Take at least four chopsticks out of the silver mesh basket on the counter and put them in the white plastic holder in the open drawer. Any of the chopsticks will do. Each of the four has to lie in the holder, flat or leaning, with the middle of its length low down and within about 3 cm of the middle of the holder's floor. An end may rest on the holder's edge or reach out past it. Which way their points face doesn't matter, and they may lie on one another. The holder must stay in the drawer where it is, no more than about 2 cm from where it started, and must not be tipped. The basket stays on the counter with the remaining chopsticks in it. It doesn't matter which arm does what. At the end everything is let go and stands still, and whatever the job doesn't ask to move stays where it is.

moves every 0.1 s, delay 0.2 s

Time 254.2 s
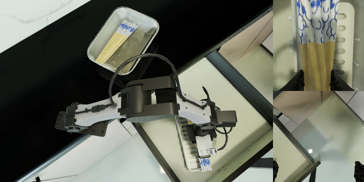C570 R651605316507589546599500483094 L547712271508594468401504487033

L483512508497500505500
L483510505497500505500
L483509503498500505500
L484509502498499505500
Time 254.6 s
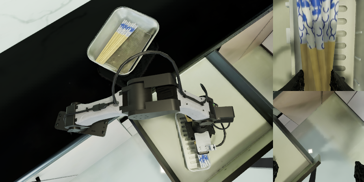C570 R651605316507589546599500483094 L547714273508594467401504487033

L484508502498499506500
L484508502498499506514
L484508502498499506508
L484508502498499506500
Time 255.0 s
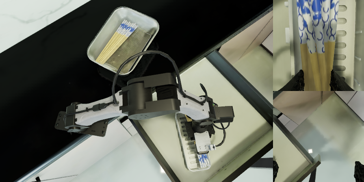C570 R651605316507589546599500483094 L547714273508594466401504487037

L486506502499499505500
L490504501499500504500
L494501499
L497500499
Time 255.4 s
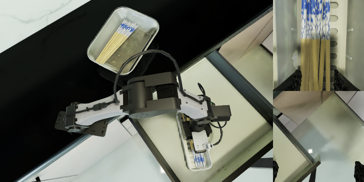C570 R651605316507589546599500483094 L544716273506594465401501486041

L498499500
hold
hold
L502499500
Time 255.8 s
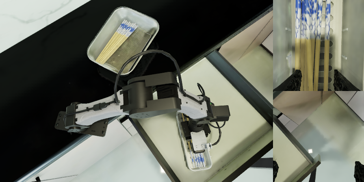C570 R651605316507589546599500483094 L542716273504593465401499486041

L503499500
L503498500
L503498500
L503498500
L503499500
L503499500
L503498500
L503499500
hold
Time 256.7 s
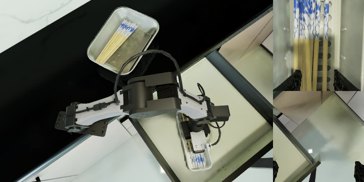C570 R651605316507589546599500483094 L542716273503593465401498486041

hold
hold
hold
L499488500
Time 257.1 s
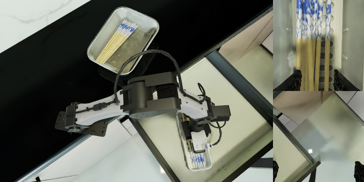C570 R651605316507589546599500483094 L543716273504593465401499486041

L500475500499500499500
L500453501498500499500
L502432502496500498500
L505412508497500496500
L507427507498500495500
L505428510498500496500
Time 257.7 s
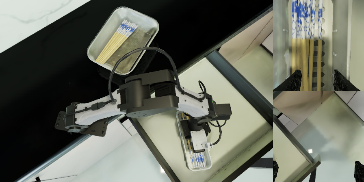C570 R651605316507589546599500483094 L541705274501593462401496486041

L498436509498501498540
L494433511498501500540
L496444508499500498534
L498457504500500497514
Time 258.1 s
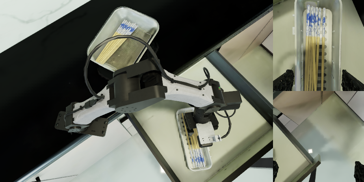C570 R651605316507589546599500483094 L543689277502592461401497486080

L497473500500501498507
L497481499
L500482499
L502482500500501496500
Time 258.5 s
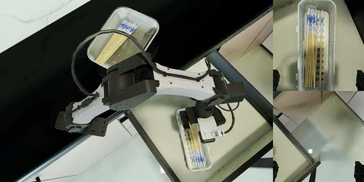C570 R651605316507589546599500483094 L542683278502592461401496486093

L503483500500500496500
L504485500500500496500
L502491499
hold
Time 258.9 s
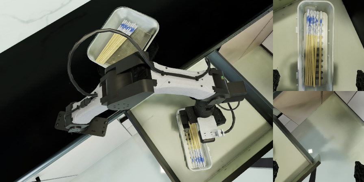C570 R651605316507589546599500483094 L543679278504592461401499486093

L500502500
L499503500
L499503500
L499503500
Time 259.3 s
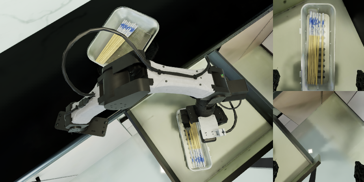C570 R651605316507589546599500483094 L543678278505592461401500486093

L500503500
L500503500
L500503500
L500503500
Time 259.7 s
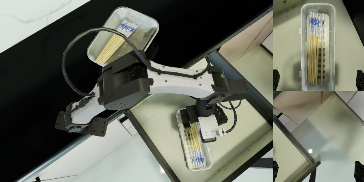C570 R651605316507589546599500483094 L543678278505592461401500486093

L500503500
L500503500
L500502500
L500502500
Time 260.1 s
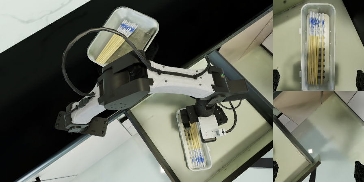C570 R651605316507589546599500483094 L543678278505592461401500486093

L500502500
L500502500
L500502500
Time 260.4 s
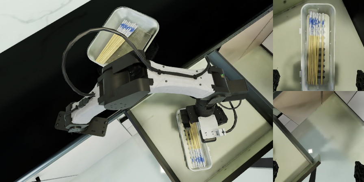C570 R651605316507589546599500483094 L543678278505592461401500486093

L500502500
L500502500
L500502500
L500502500
L500502500
L500502500
L500502500
done
